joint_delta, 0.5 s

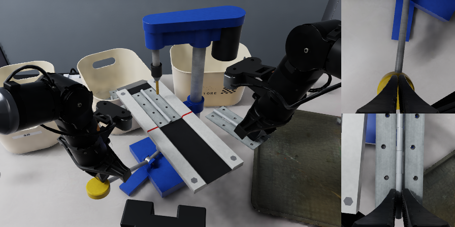R joints 28 76 -62 6 66 -16, 245 -180 204, 21 16 -97, 56 -83 -2, 7. L joints -47 89 -59 0 60 -2, 228 121 122, 10 -8 -99, -60 -80 0, 0. Camera -116 6 597, 73 -5 -68, -7 -100 0

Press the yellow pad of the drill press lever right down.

R802519470364481898493 L500500500500501500500
